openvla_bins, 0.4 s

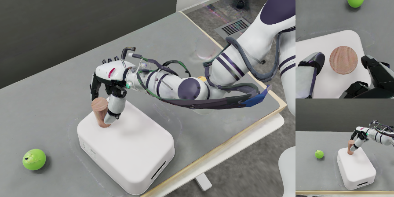R -126 24 689, -36 71 60, -57 -68 47, 64, tips 33 23 153, 30 114 160, 2 70 89, -17 70 84, -36 71 81. Camera 753, -1 -55 -84

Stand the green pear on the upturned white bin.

124 105 95 129 127 123 188 128 128 128 128 128 128 128 128 128 128 128 128 128 128 128
